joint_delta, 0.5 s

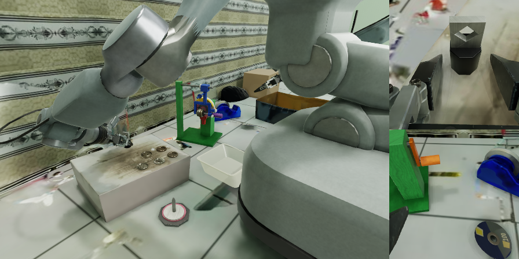R joints -119 55 44 114 30 -3 -11, 305 -326 241, 80 22 -56, 26 -96 0, 101. L joints 47 -47 -7 -45 -16 -21 66, 459 320 126, 34 -74 -58, -91 -42 0, 45. Camera -261 684 518, 64 -65 -40, -71 -70 0

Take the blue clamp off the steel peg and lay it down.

L548557472435461518519501
